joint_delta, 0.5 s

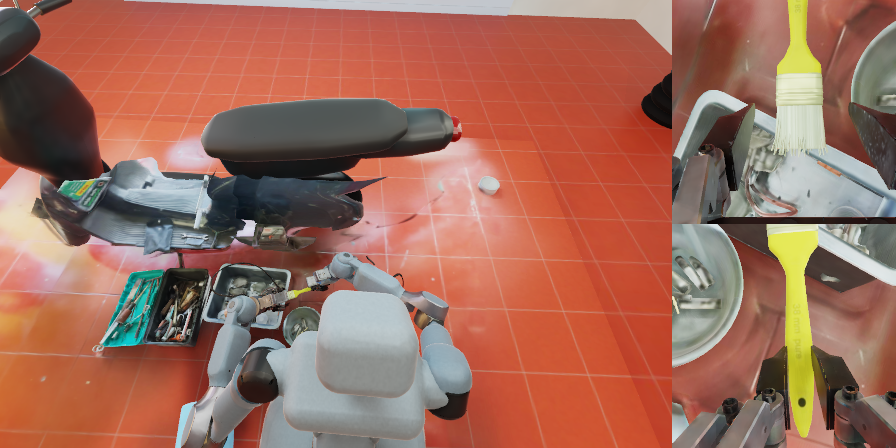R joints -19 81 -42 75 -16 -23 -59, 412 183 196, -1 48 -88, 89 41 21, 16. L joints 92 -59 -45 -112 25 10 58, 354 286 222, 48 -35 -80, -86 -39 -34, 60. Camera -81 41 1512, 54 4 -84, 7 -100 1

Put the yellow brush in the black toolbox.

R500500500500500500500484 L470491536536516497483499
